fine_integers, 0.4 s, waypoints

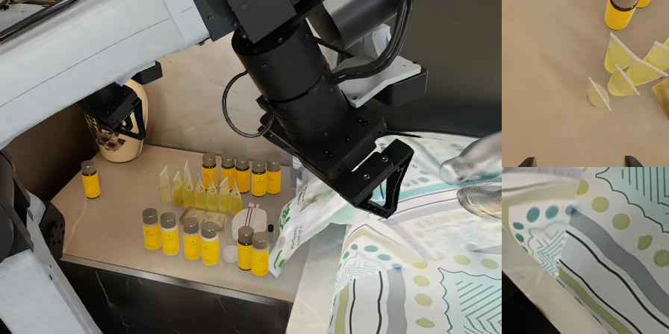R 276 -185 315, 51 2 -86, 3 -100 0, 98. L 214 298 161, 50 12 -86, 23 -97 0, 37. Camera -34 -539 615, 42 74 -53, 87 -49 0
27577,-18531,31506,-30150,-451,-8352,9817,21402,29778,16073,-29482,-3469,-8246,3654

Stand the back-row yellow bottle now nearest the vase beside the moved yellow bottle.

27588,-18528,31526,-30147,-456,-8368,9820,31004,29755,17954,-30235,2868,-9170,3750
